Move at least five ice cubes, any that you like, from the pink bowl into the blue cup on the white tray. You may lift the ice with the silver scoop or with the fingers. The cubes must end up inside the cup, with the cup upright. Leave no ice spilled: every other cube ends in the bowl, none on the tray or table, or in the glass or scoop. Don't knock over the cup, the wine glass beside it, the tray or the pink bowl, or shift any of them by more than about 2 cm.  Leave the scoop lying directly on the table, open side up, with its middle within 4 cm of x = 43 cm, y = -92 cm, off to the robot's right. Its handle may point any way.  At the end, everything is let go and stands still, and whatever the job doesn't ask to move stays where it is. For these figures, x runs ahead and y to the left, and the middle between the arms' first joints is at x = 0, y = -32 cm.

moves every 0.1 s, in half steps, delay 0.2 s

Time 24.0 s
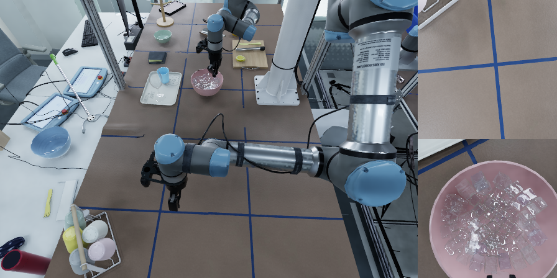C555 R507717517501600500548499588022 L473700325497600499512501599087

R498456496
R498468496
R498478496
R498486496
R500490494
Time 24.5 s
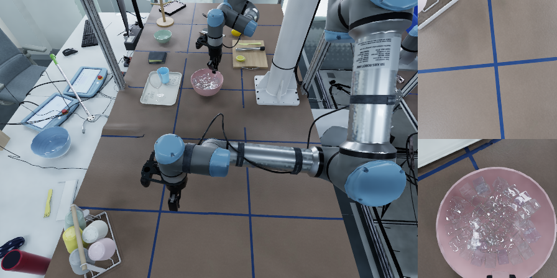C555 R507712517500600501548499588022 L473700325497600499512501599087

R500492496
R500494496
hold
hold
hold
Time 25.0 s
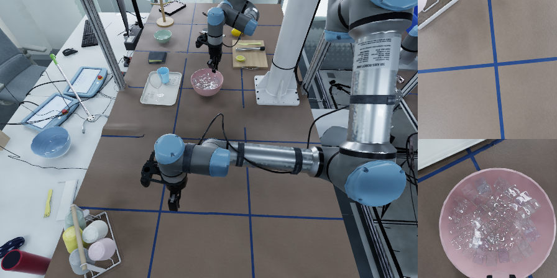C555 R507710516500600500548500588022 L473700325497600499512501599087

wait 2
R490506500
R458516500500496498490
R410530502502490498490
R354544509502484498490
R299556521502478500490
R252560541502474500490
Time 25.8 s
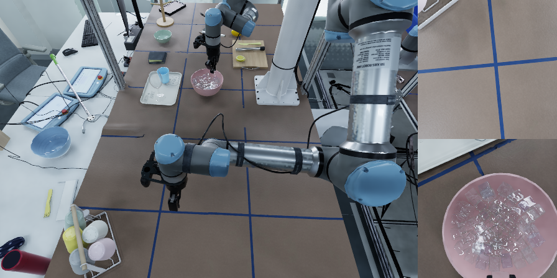C555 R501713516500600501546499589022 L473700325497600499512501599087

R296548539502478500490
R274544560500478500490
R261538583500476500490
R309526571500480500490
R294520593498480500490
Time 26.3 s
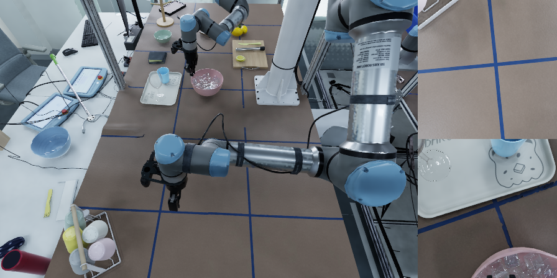C555 R468721522500600502535498594022 L473700325497600499512501599087

R295512609498478500490
R295506621498478500490
R315500620498480500490
R356498601498484500490
R405496570498490500490
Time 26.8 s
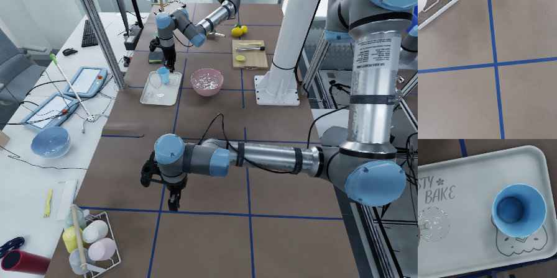C555 R437723537500600501524499597022 L473700325497600499512501599087

R444498543
R471498523
R486498511
R494498504
R496498502
